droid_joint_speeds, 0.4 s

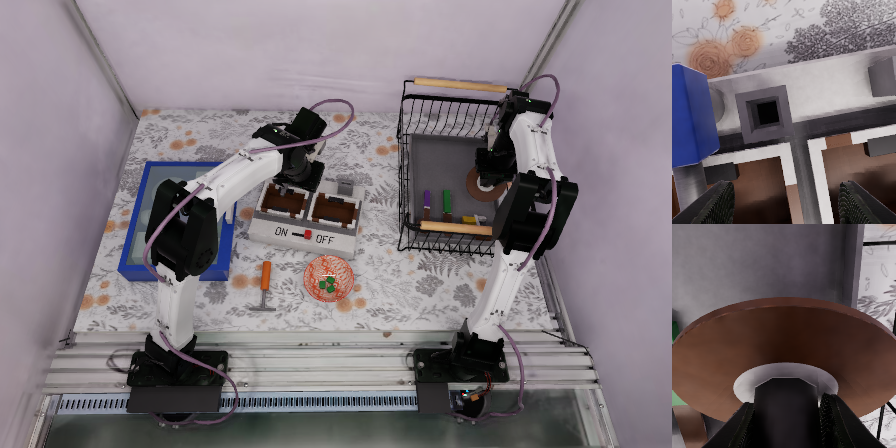R joints -12 124 116 -77 4 -6, 420 -412 134, 4 -8 -100, -12 -99 7, 26. L joints -34 119 104 -52 -5 -11, 419 42 136, 37 -15 -92, -37 -93 0, 47. Camera -165 8 937, 50 -4 -87, -2 -100 4

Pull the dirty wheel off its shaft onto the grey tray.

[0.01, 0.08, 0.00, 0.00, 0.02, 0.00, 0.84, 0.00, 0.00, 0.00, 0.00, 0.00, 0.00, 0.51]
